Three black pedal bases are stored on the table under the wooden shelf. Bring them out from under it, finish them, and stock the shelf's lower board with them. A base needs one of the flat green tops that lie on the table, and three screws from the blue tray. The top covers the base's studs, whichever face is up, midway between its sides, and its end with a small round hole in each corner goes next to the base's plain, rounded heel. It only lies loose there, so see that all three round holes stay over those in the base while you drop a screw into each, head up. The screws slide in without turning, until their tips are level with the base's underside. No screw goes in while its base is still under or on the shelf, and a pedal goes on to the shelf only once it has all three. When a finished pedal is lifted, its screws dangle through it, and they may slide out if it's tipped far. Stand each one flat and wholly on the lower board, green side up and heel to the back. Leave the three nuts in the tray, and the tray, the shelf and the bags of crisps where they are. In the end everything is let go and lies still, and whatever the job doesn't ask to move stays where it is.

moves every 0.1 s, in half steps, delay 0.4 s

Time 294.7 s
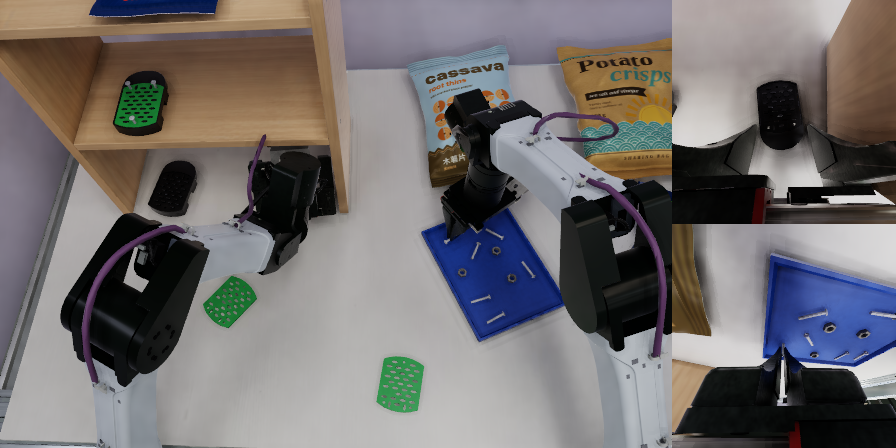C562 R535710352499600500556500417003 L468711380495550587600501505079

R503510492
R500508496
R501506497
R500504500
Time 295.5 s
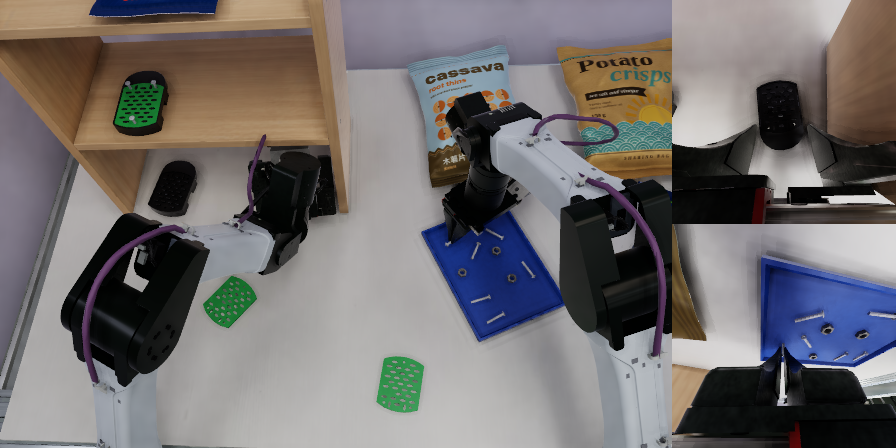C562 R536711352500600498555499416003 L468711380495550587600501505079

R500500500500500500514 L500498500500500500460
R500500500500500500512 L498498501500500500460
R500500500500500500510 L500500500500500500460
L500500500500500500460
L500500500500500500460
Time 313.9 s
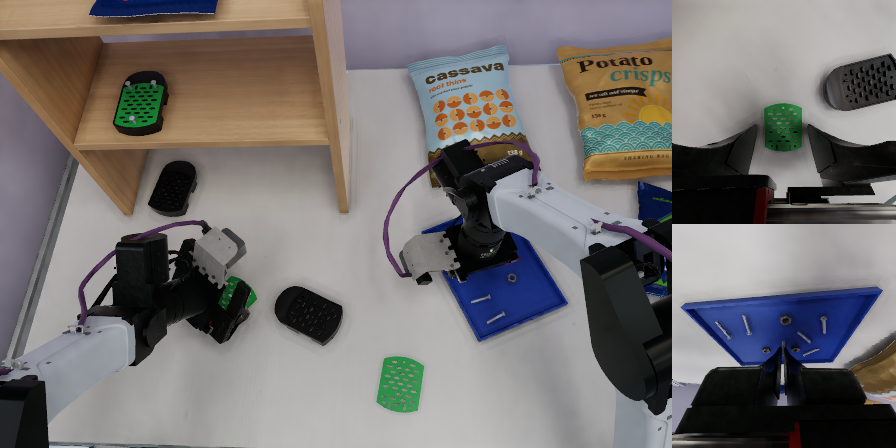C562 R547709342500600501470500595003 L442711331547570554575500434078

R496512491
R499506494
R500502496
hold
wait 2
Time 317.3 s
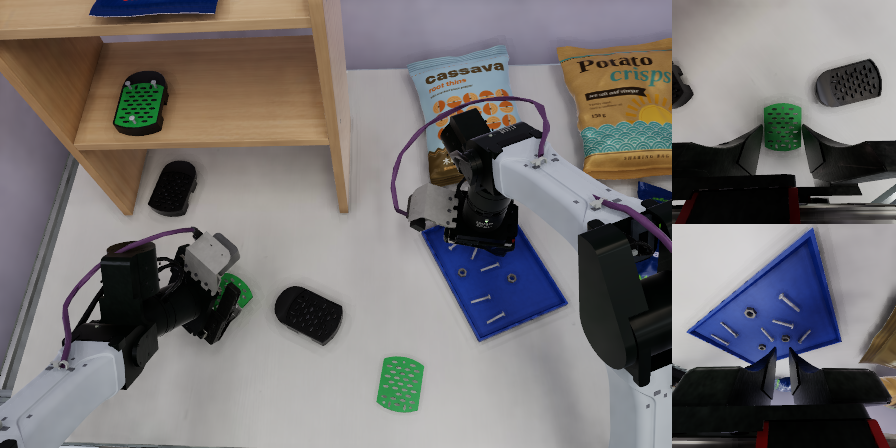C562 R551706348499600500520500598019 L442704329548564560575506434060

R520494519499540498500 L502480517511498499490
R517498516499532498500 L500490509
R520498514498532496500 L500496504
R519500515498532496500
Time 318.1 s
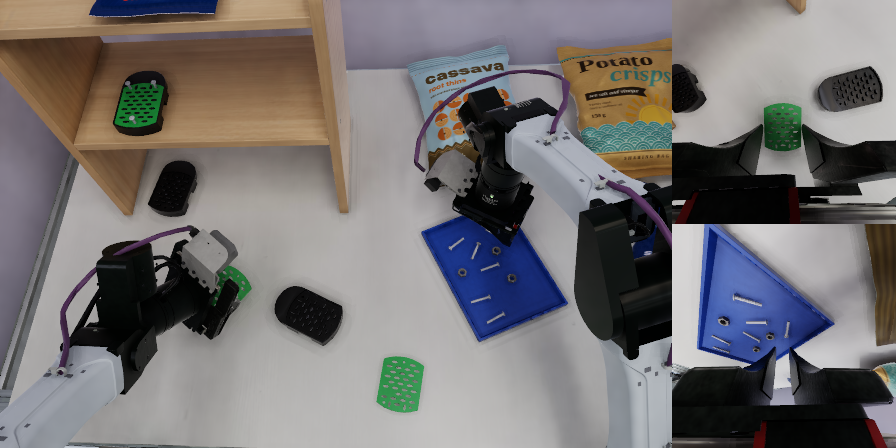C562 R555706352500600498553502585020 L442702332548560564575510435060

R510496506501506497500
R511496508501506497500
R509496509
R508498507
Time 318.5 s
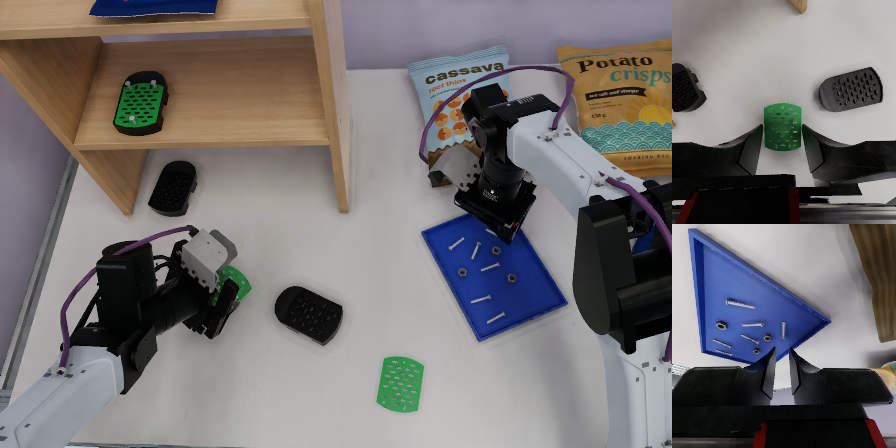C562 R556707353500600497559503581020 L442702332547560565575510435060

R505500502
hold
hold
hold
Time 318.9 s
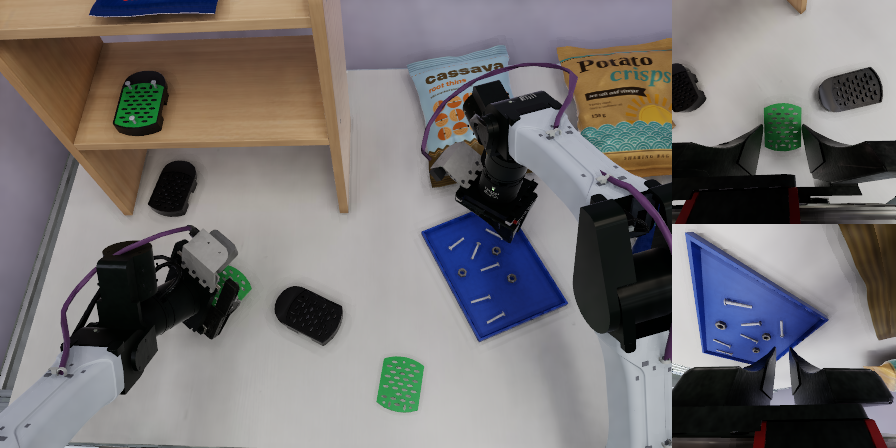C562 R556706354499600498560502580020 L442702332547560565575510435060

hold
R483510511502496499500 L512500497497512499490
R464520518502494499500 L523500493496524500490
R462528519500494500500 L538498490496540502490
R463532511497492499500 L550494489496552502490
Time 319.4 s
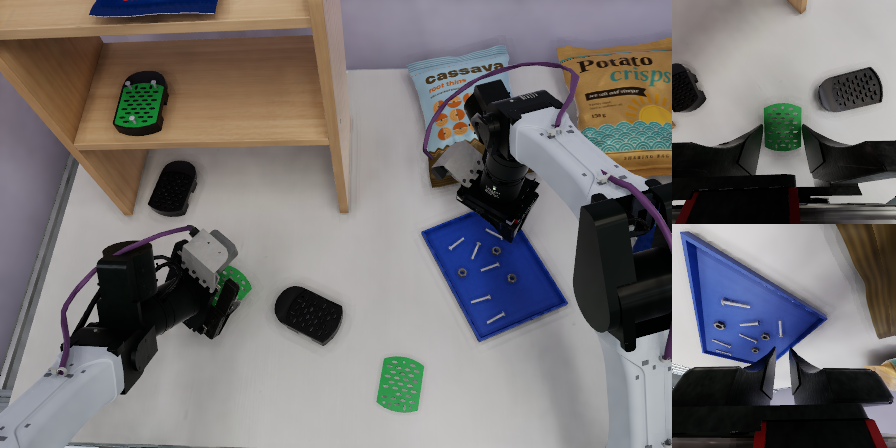C562 R557706354500600497561502579020 L442702332547560565575510435060

R472520502498494501500 L555494484498558501490
R481508503 L557496481496562502490
R487498502 L557498476496562502490
R487498502 L558498474496564500490
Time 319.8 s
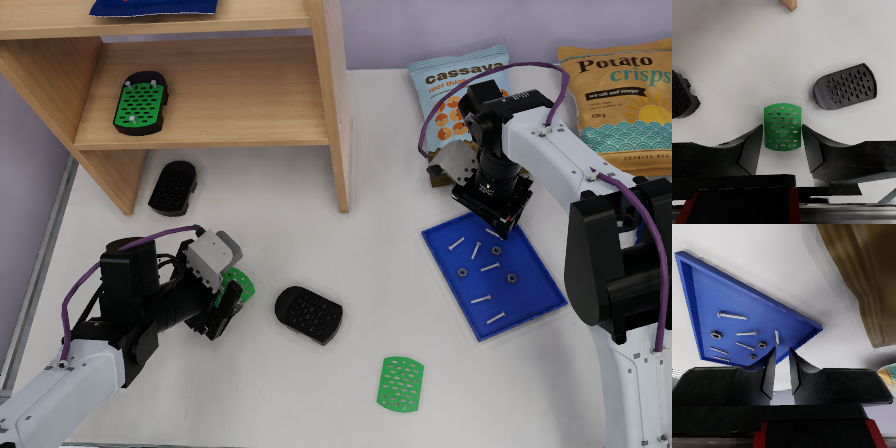C562 R555709356501600497561502580020 L445702331552562559570509429060

R487498502 L557498472496564500490
R487498502 L555498471496564500490
R487498502 L557500470496564500490
R490498503 L555498466496564500490
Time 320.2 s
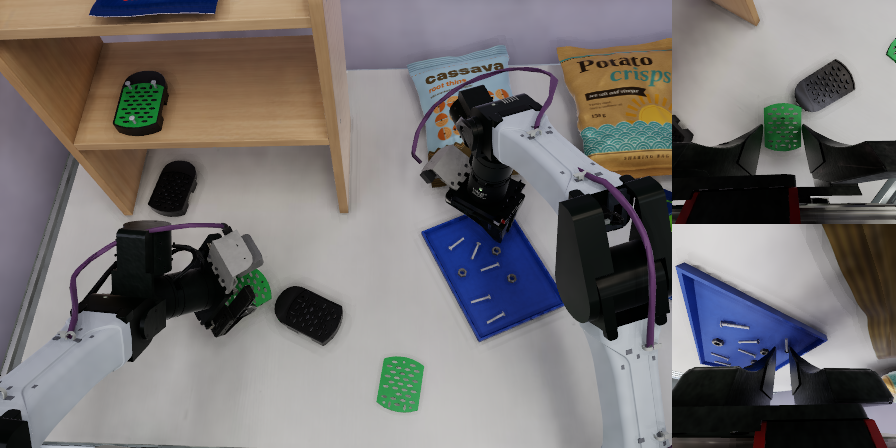C562 R553711356501600496560503580020 L452701331564564543549509413060

R490498503 L554500465496562500490
R494498501 L551498464493562499490
L551498464493562499490
L550498462493562499490
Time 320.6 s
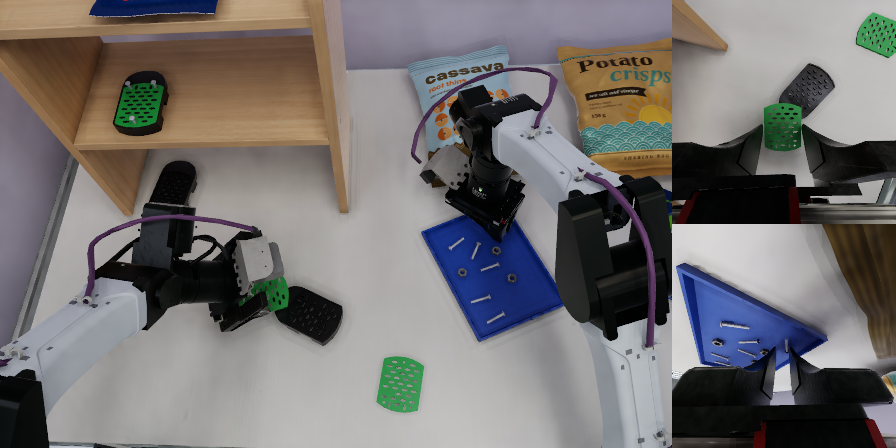C562 R553711356501600496559503580020 L460701330571566523523509403060

L549498460493562499490
L546500457491558500490
L531500463490544498490
L524504464487538497490
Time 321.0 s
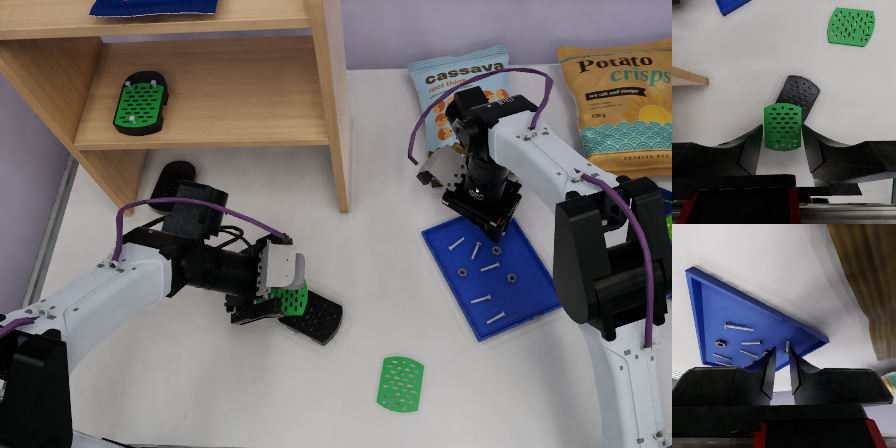C562 R552711356501600496559503581020 L468701329573569502494509401060

L518508464486532498490
L523508469486530498490
L519506471487524497490
L511506472486516498490
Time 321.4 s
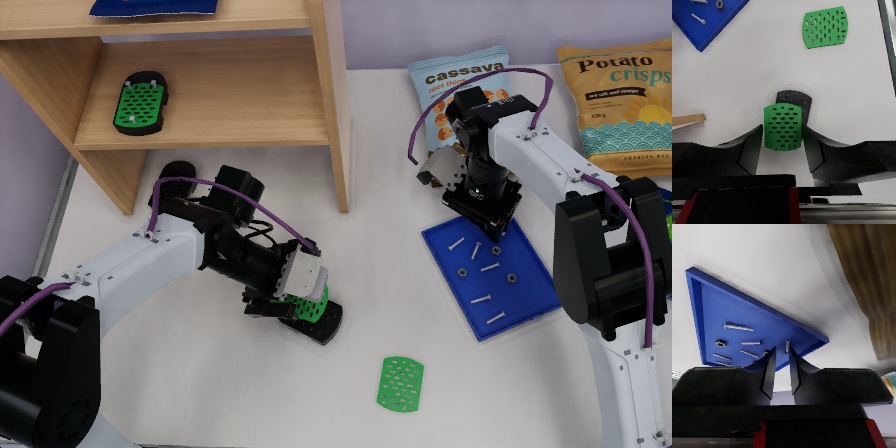C562 R552711356501600496559503581020 L475701327569571484469509405060

L506508475486512498490
L506514479484508499490
L506516479484508499490
L506512479484506499490
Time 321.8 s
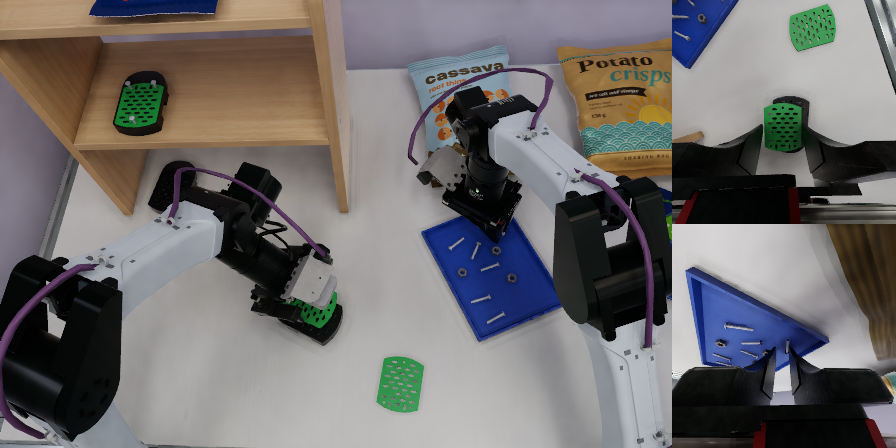C562 R552711356501600496559503581020 L479703325565571475458507410060

L505506482487506497490
L503500483489504496490
L503498483489504496490
L503498483489504496490
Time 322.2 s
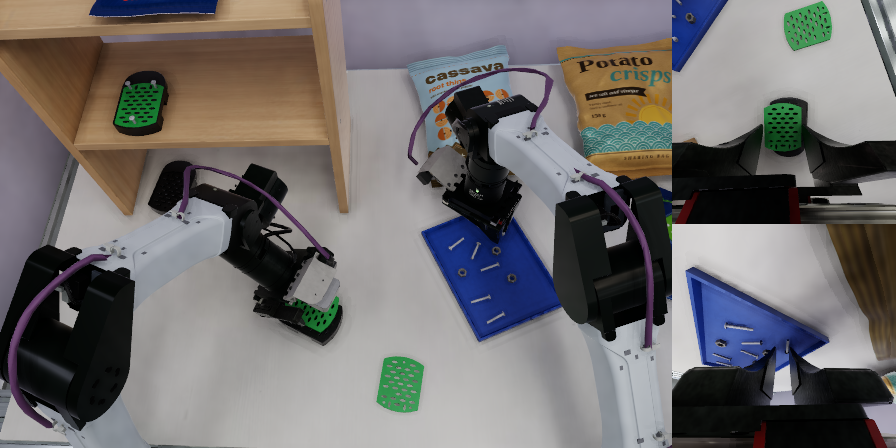C562 R552711356501600496559503581020 L479705325564571471455504411060

L503498483489504496490
L504498485489502496490
L503498487491502495490
L503496492
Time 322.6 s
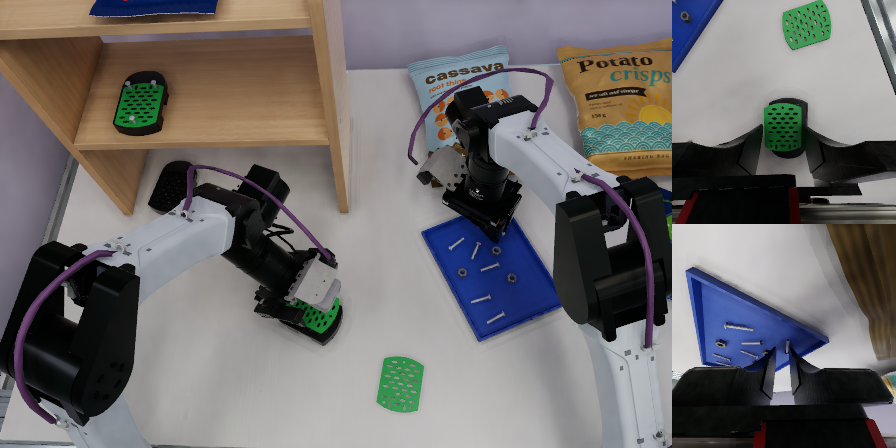C562 R552711356501600496559502581020 L479706325563571470454503411060

L501496497
hold
hold
hold
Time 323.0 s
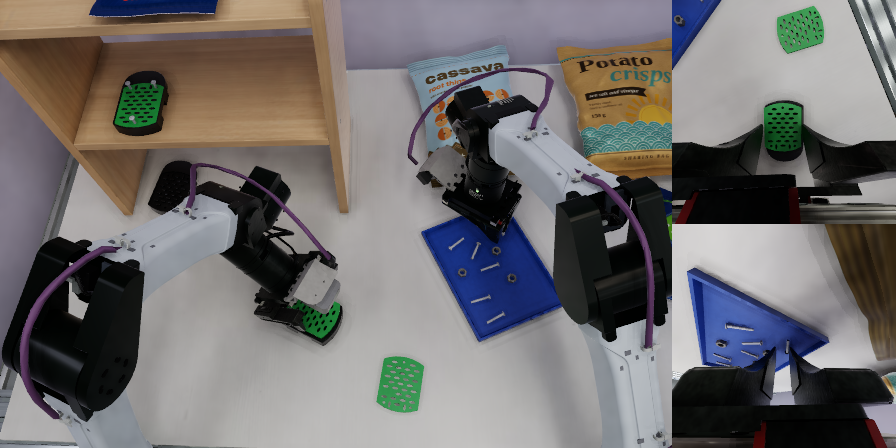C562 R552711356501600496559503581020 L479706323563569466453500412060

hold
R500502500 L498504501501498502490
R500506500497500499500 L498508501500496500490
R500506500 L498508501
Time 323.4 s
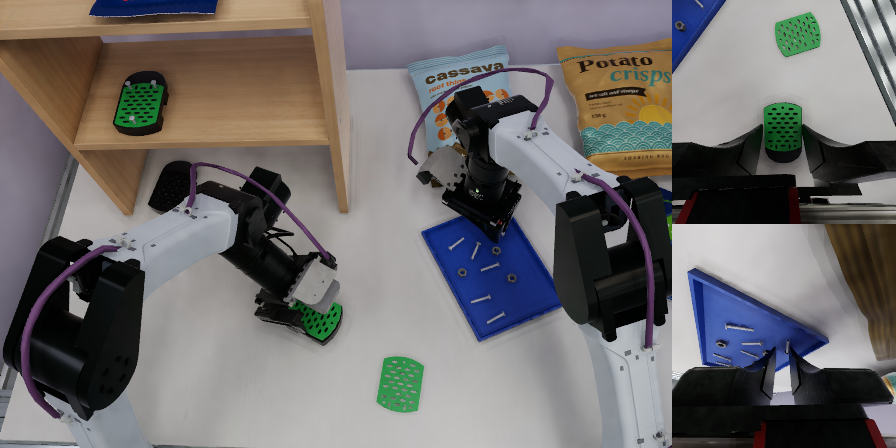C562 R552711356501600496559503581020 L480705322564568465452499412060

R500506500 L497508499
R500506500497500499480 L496508497
R500506500499500498480 L496508495
R502506499499500498488 L496508495
R503506501498500496494 L496508495
R503506501498500496494 L495508494
R503506501499500498494 L495506494
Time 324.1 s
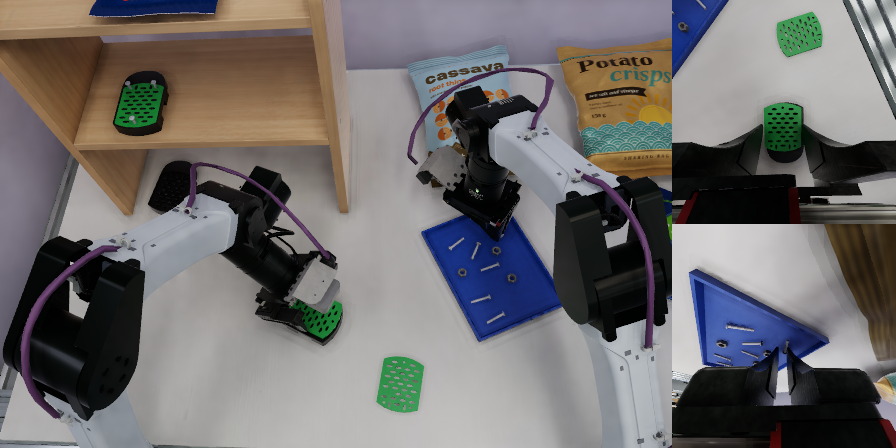C562 R552711356500600496559503581009 L480705323564568465452501412060

R503506501 L496504497
R502508499
R502508499
R502506499
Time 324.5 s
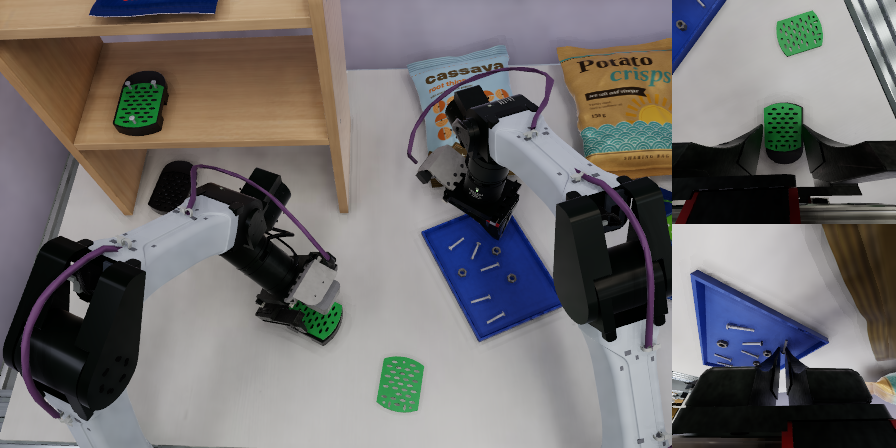C562 R552711356500600496559503581006 L480706322564568465453500412060

R503492501502500499494
R503478501506500499494
R502474504509488500494
R501470502509478500494
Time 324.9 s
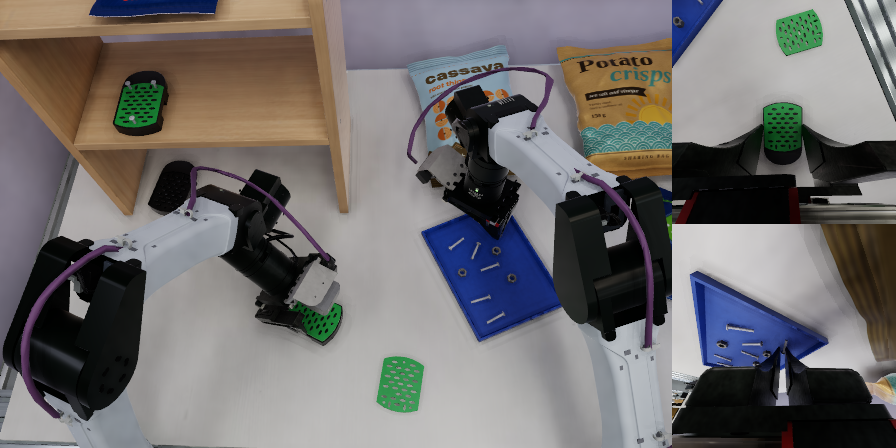C562 R552711356500600496559503581006 L480707322564568465453499412060

R499468503509462500494
R495468503509448500494
R491468504509440500494
R487468506509434500494
R487470506509432500494
R487470506509432500494
R487474506507434501494
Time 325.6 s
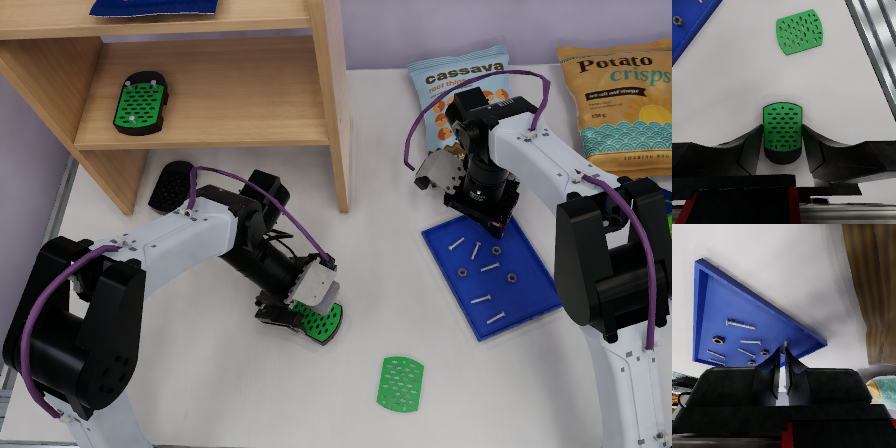C562 R552711356500600497547503588006 L480707322565568466453499412060

R487476509507438501494
R487482506505448502494
R489488505504458503494
R490488503504470503494
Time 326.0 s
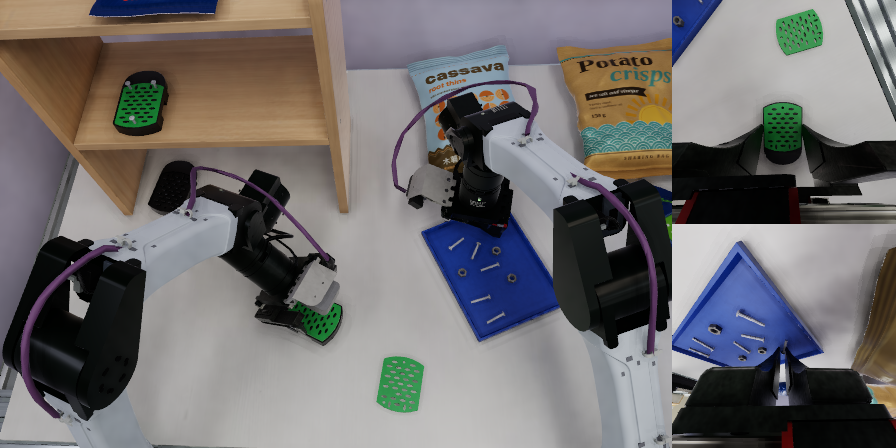C562 R551711357501600497521503598006 L480707322565568466453499412060

R489494501504478503494
R490500498501486502494
R490502498501488502494
R490502498501490502494
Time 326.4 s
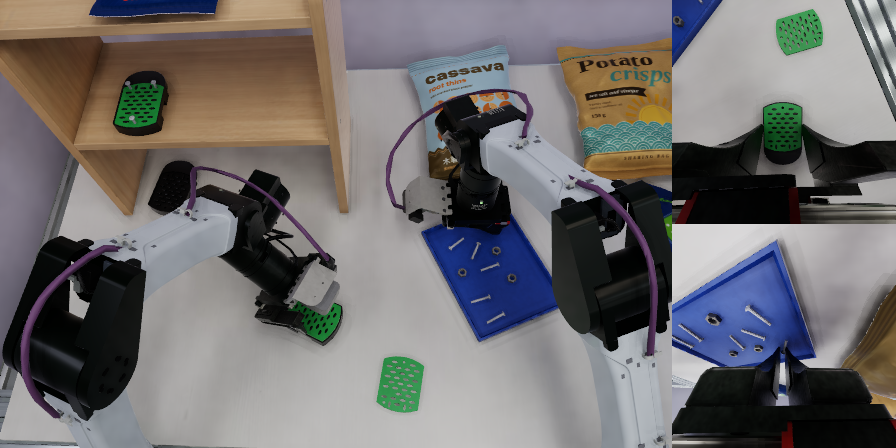C562 R550711358502600497500503600006 L480707322565568466453499412060

R490502498501490502494
R490500498501492502494
R490502498501492502494
R490502498501492502494
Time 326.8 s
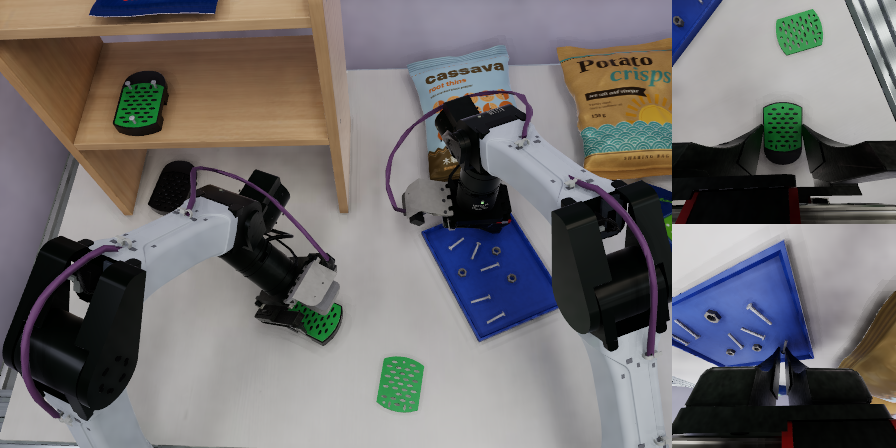C562 R550711358502600497497503600006 L480707322565568466453499412060

R490502498501492502494
R492502497
R492502497
R492502497
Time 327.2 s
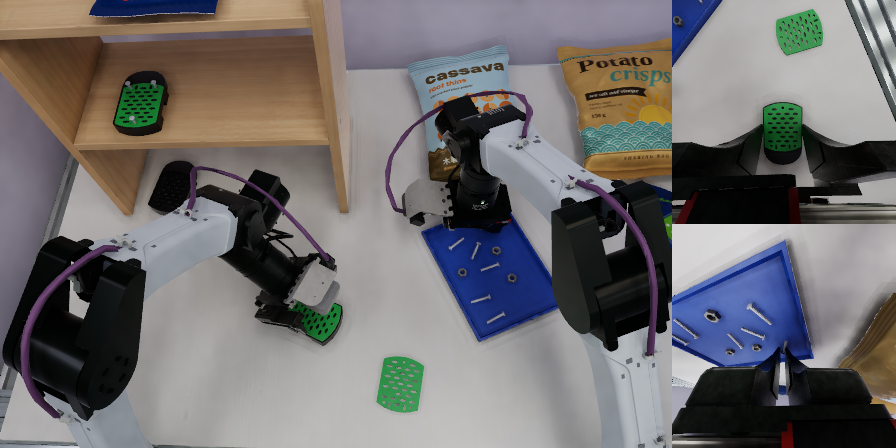C562 R550711359502600497495503600006 L480707322565568466453499412060

R494500496
R494500496
R494500496
R494500496
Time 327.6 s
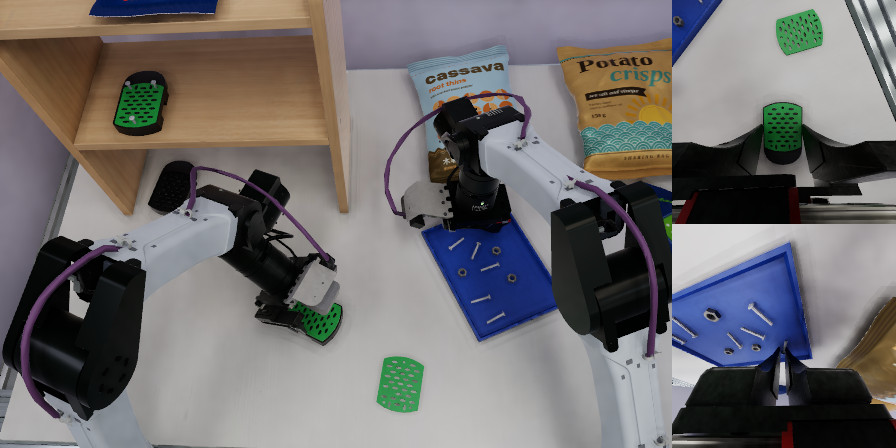C562 R550711359503600497493503600006 L480707322565568466453499412060

R494502496
R494500496
R494500496
R496500497
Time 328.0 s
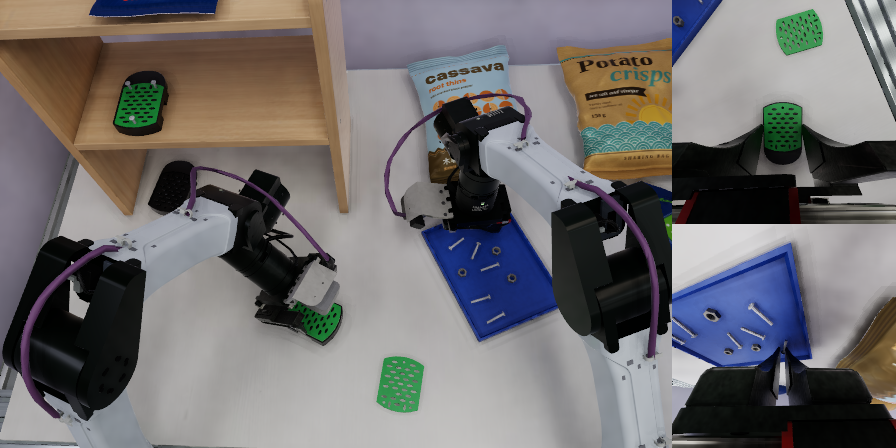C562 R550711359502600498492502600006 L480707322565568466453499412060

R496500497
R496500497
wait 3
R498500496499502503514 L500500500500500500514
R499500498499502503508 L500500500500500500512
R499500498498502501507 L500500500500500500512
R502502504
hold
hold
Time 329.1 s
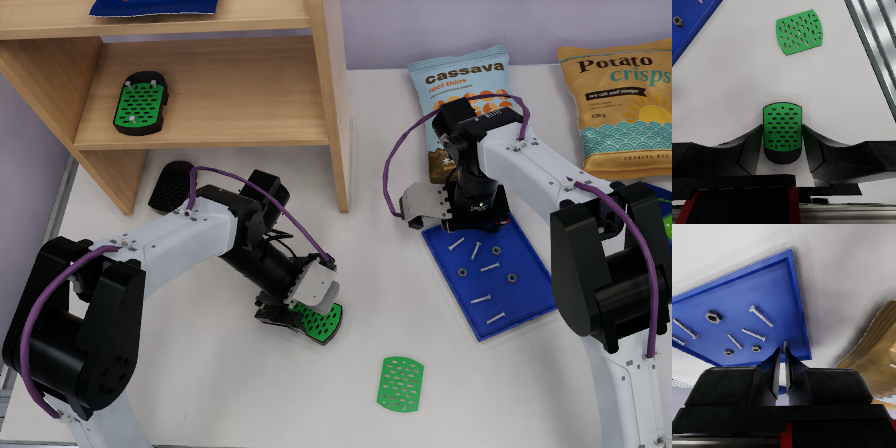C562 R549711358502600497492503600011 L480707322565568466453499412065

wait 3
R502488504504500500500
R502474504507500501500
R500466500508508503500 L500488500504500498500
R501456497510516502500 L501476502508500498500
R503456492508530498500 L500456500515500495500
R507454488508542494500 L501442502519498493500
R513454485507554492500 L488450499514484493500
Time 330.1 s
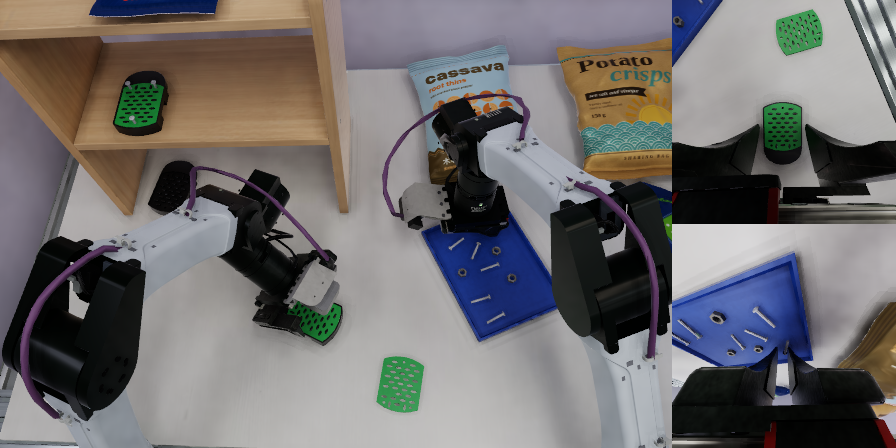C562 R549711358501600497492503600015 L480706322565568466453499412071

R516454483506560490500 L477464503509468496500
R518452482505562488500 L468486502500456496500
R518452482505564487500 L466494512500448496500
R518452482505564487500 L469498519500444496500
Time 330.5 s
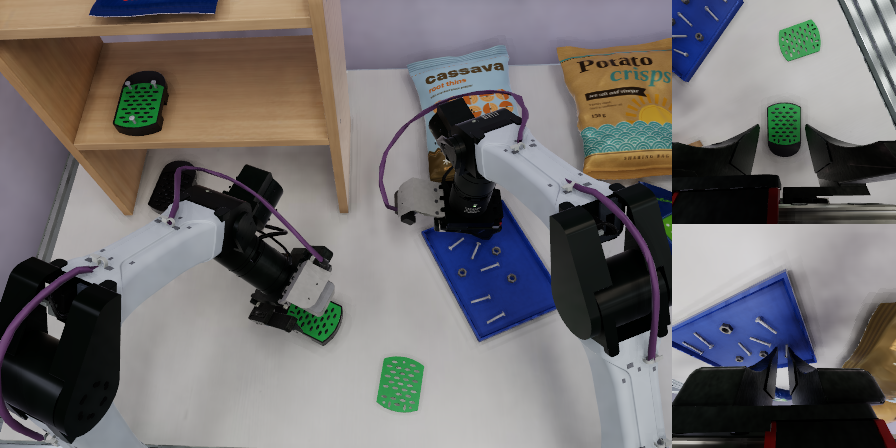C562 R546711356497600498504502600015 L479699322567568471454508412071

R517452485505564487500 L470498521499444494500
R519452489505564487500 L470498526500442496500
R519452489505564487500 L468498529502442495500
R519454489505564487500 L466500530503440496500
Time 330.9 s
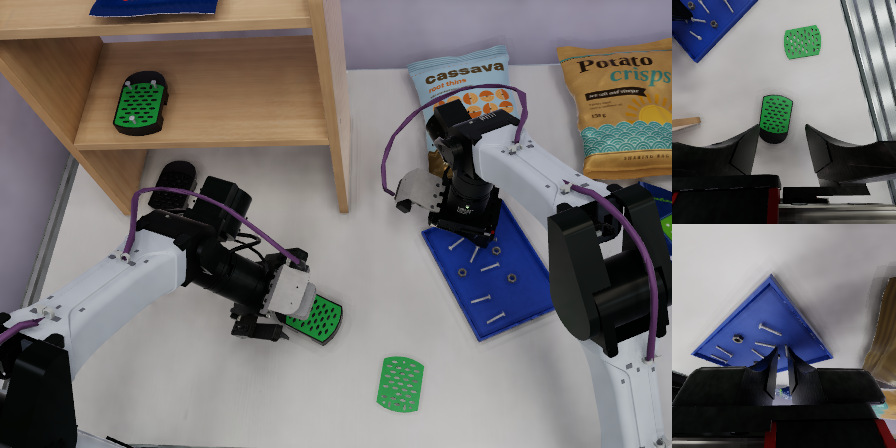C562 R545711353498600496532504595015 L473695319572568485472508404071

R520458486505564487500 L462500532503440496500
R521458488505564487500 L461500535504438498505
R521458488504564489500 L459498535504438498505
R522458485504564489500 L459498534504438498505
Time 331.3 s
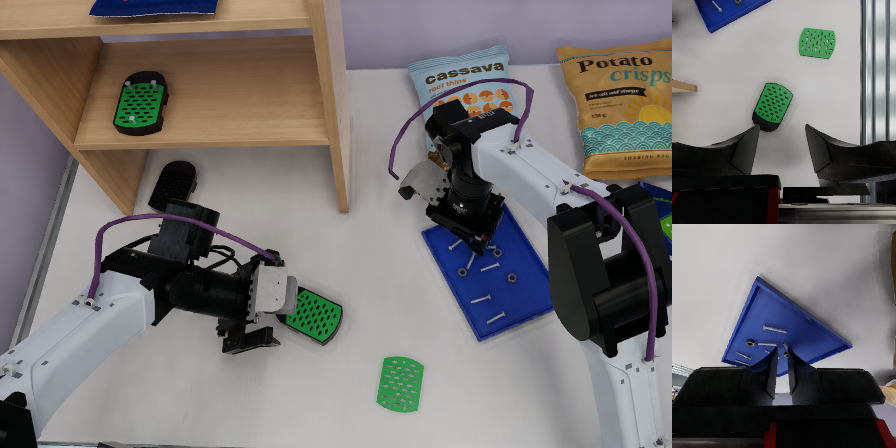C562 R545710349498600494557506582015 L467695317576565503499506400071

R523458484504566489500 L456498533504438498500
R527458482501566488500 L454498534505436497500
R529458481501566488500 L452498535505436497500
R529460481502566490500 L452498535505436497500
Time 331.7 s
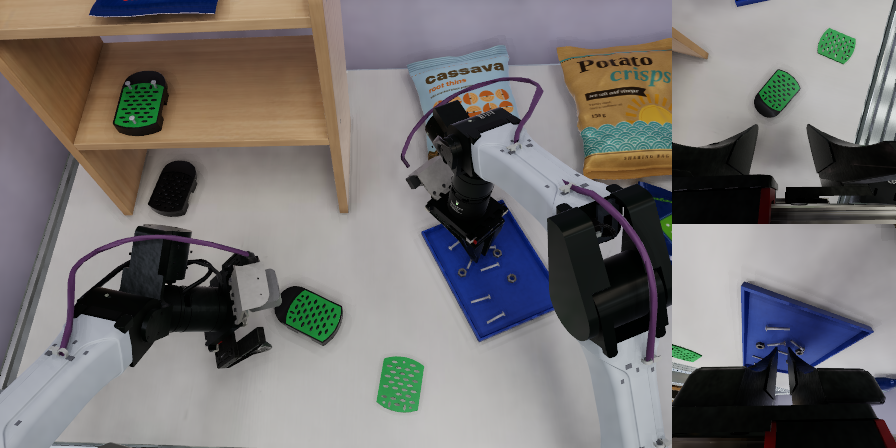C562 R543710346498600493578506563015 L461695317574564523526504404076

R531460481502566490500 L451496535505436497500
R532460484504568489500 L448496535507434496500
R530460492506568490500 L447494533507434496500
R528464493506568490504 L444492532509432496500
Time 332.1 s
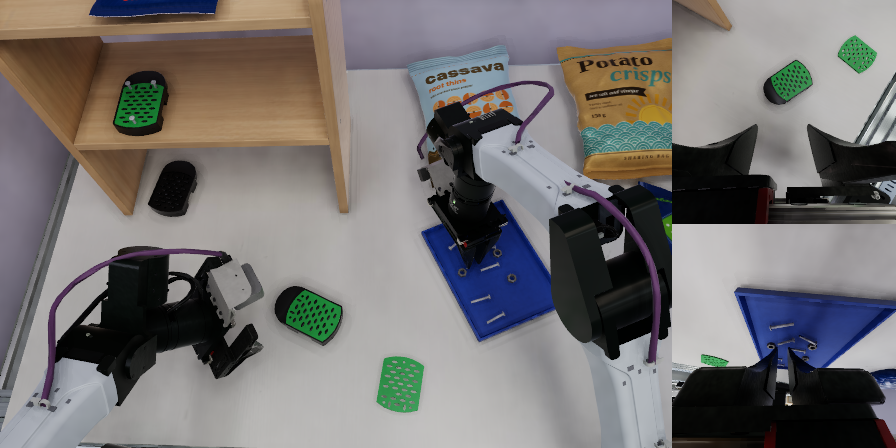C562 R541709342497600491592507539015 L455695316566563541551502414077

R526466494506566490500 L443492533510432497500
R526468494506566490500 L442492531510432497505
R524468495506566490500 L440490532508432498505
R524470495507566492500 L442490531510434497500
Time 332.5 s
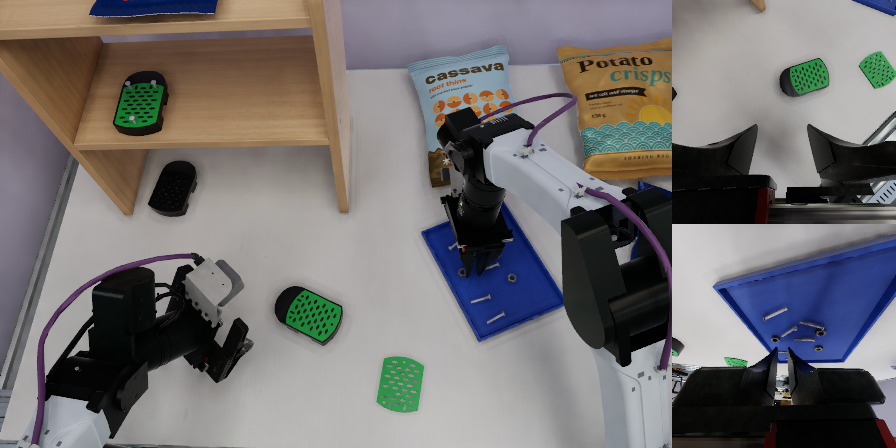C562 R541708337495599488599507511015 L448696315554562557573501431077

R525470497509566491500 L442490526510434497500
R526470498509566491500 L448492521509440500500
R525472501509568491500 L455490522509448500500
R525474501509568491500 L466490521507462501500
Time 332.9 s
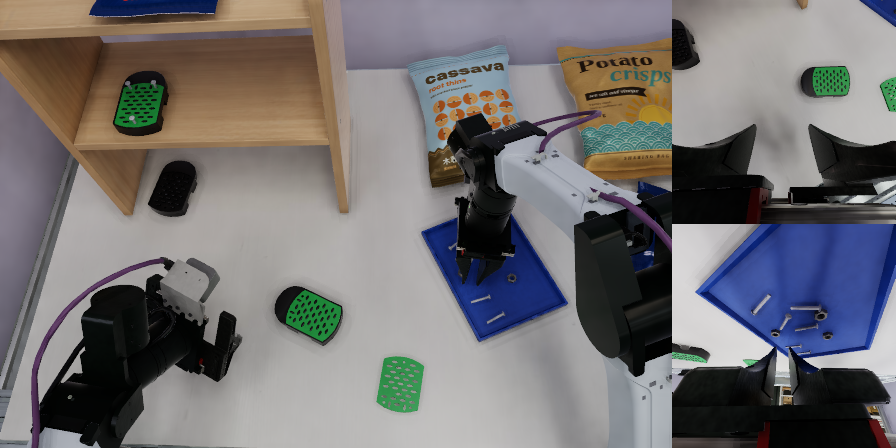C562 R540707333492599487598506482018 L441696316537560571589500454082

R524476499507568492500 L474494519505472502500
R524478499509568491500 L482496518506482504500
R525480501509568491500 L486494518506488504500
R525482501509568491500 L488494517507490505500
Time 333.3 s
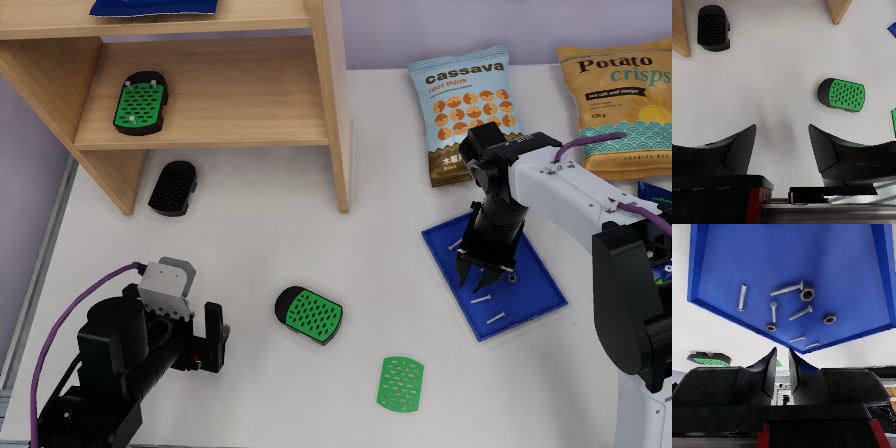C562 R539706329489599489589505455018 L436694316520557580597498476082

R524482504509568491500 L491490518507492505500
R525486506509566491500 L493490517506494504500
R525488506509564491500 L495490516505496502500
R527488509508550489500 L497488513507496501500
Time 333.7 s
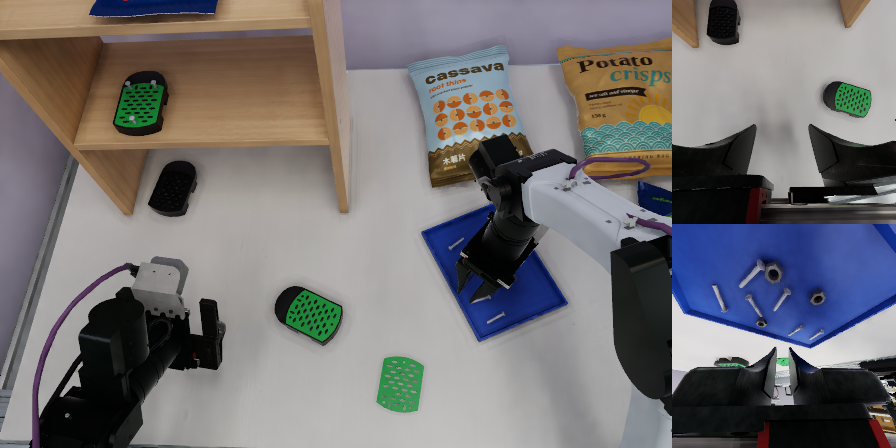C562 R538705326486599492573505431018 L434695316515558580598498482082

R529494513508538489500 L498488510506498499500
R528498517510530488500 L501490506
R530504512508526489500 L502494504
R530498512508520489500 L503496501
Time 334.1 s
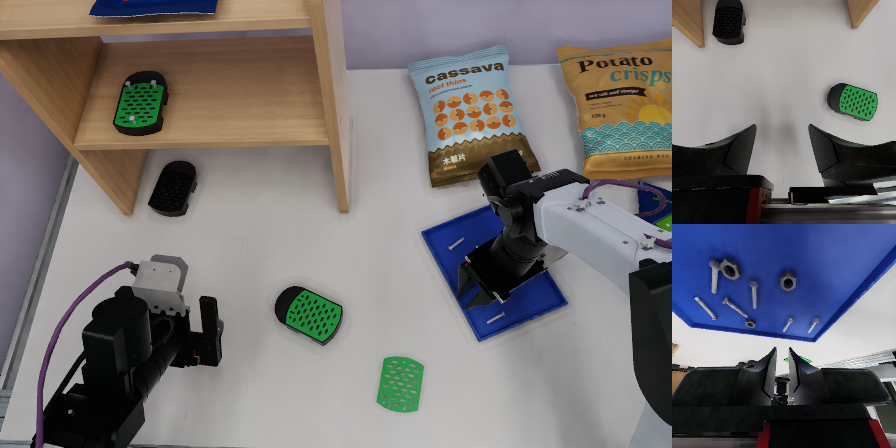C562 R537705323484599495551504414018 L433695317512557581599500485082

R529490515510516488500
R530486516510510488500
R531486514510508488500
R532488511507506488500
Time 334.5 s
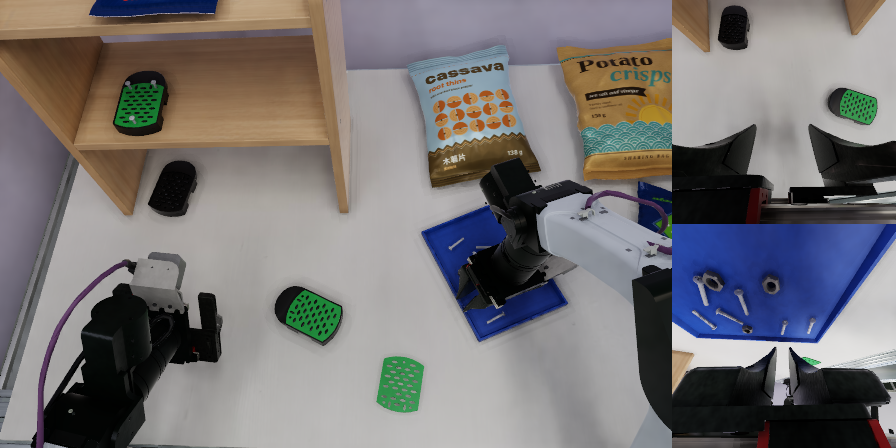C562 R536707322483599496540503408018 L433694318511556582599501486082

R531488509507506488500
R529488510507506488500
R526494507505504488500
R521500503502504490500
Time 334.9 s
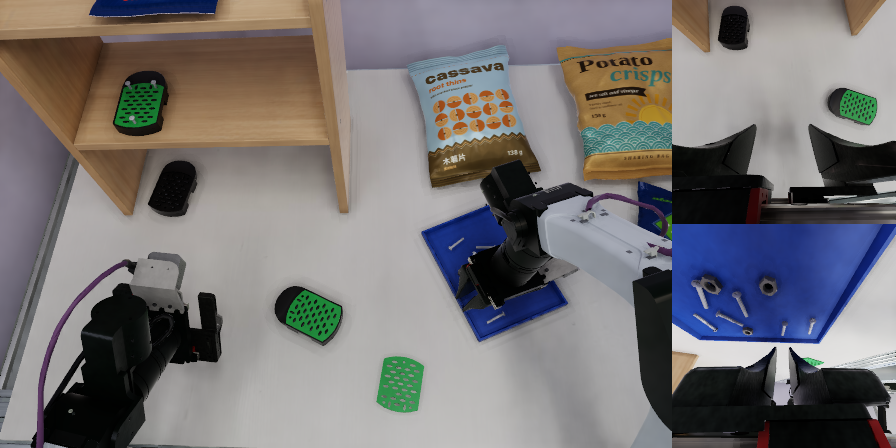C562 R536707323483598498537504407018 L433694318511556582599501486082

R514506497498502492500
R506506495
R502504495
R500504496
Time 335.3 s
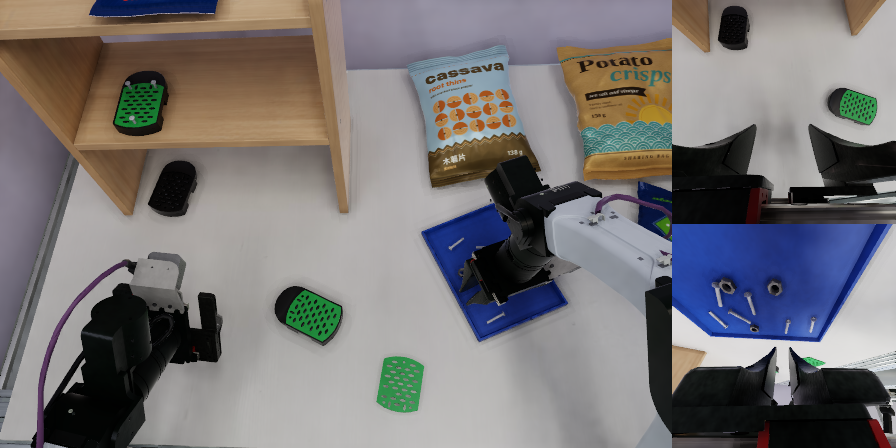C562 R538705325485599502536508407018 L433694318511556582599501486082

R499502498
hold
hold
hold
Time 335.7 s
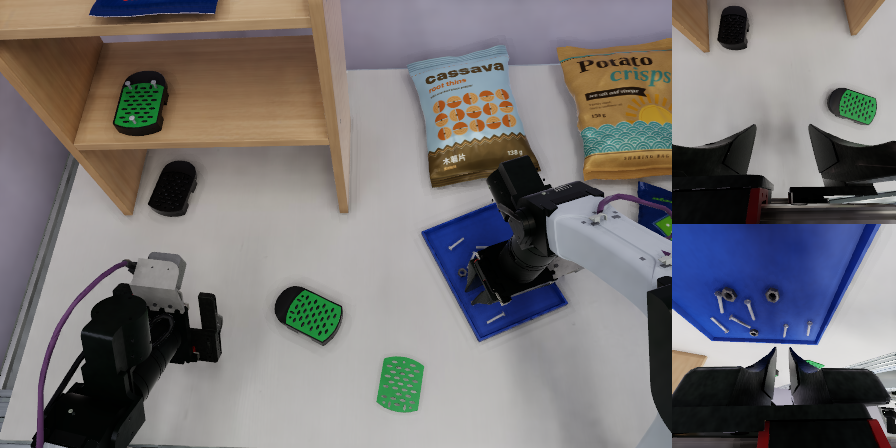C562 R540706324488599502535506406018 L433694318511556582599500486082

hold
hold
hold
hold
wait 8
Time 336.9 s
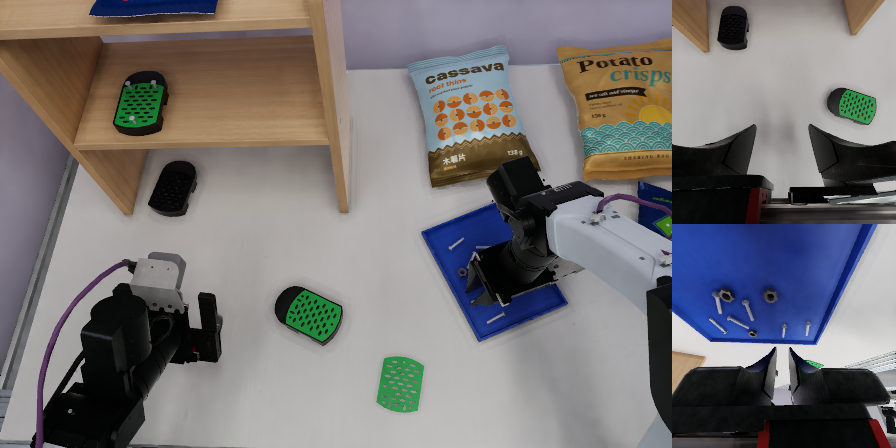C562 R540706324489599502535506406018 L433694318512556582599500486082

R512504507500504500500
R523508511497506499500
R528510511497508499500
R526512512497508499500
R520508510498506501500
R518508509
R516508510498502501500
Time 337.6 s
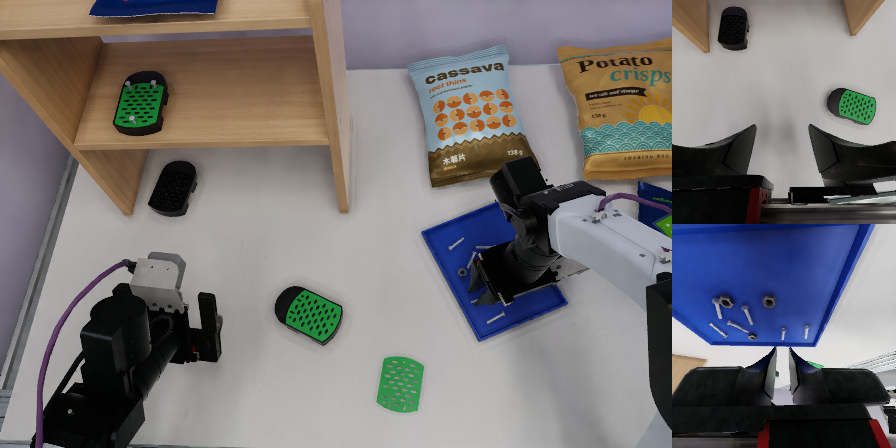C562 R542707325489599500533504406018 L433694318512556582599500486082

R512506510
R506508508498500501500
R504510507
R501506506500498500500
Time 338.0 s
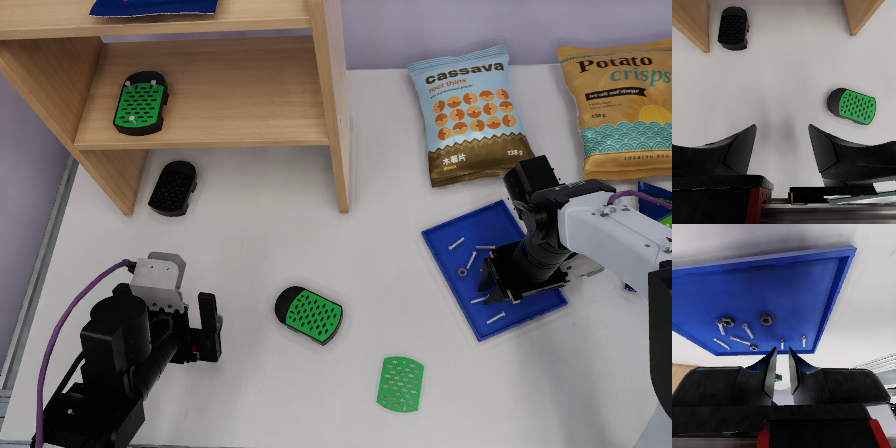C562 R545709325489599499528502404018 L433694318512556582599500486082

R501502506
R499498507
R500498509
R500498509
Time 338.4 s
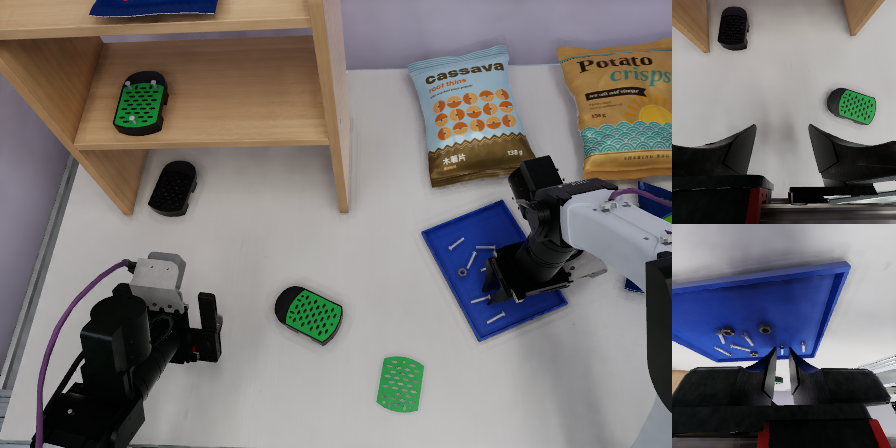C562 R547711326490599496527499404018 L433694318512556582599500486082

R499498507
R500498504
R500500504
hold
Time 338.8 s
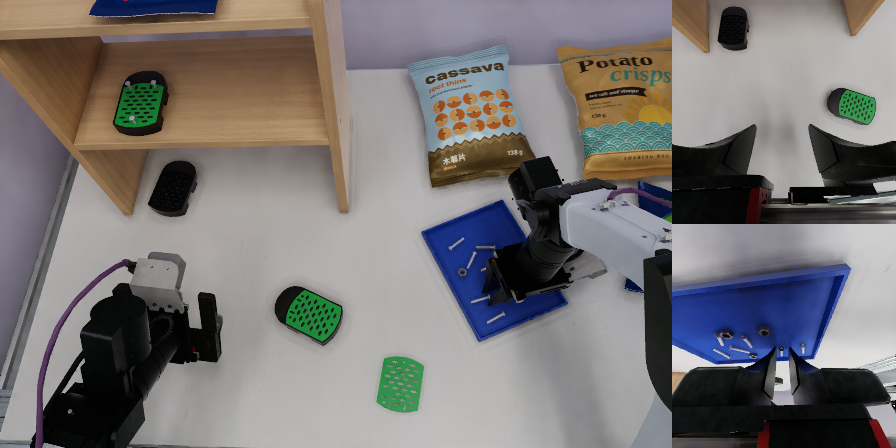C562 R547711326490599496527499404018 L433694318512556582599500486082

hold
hold
hold
hold
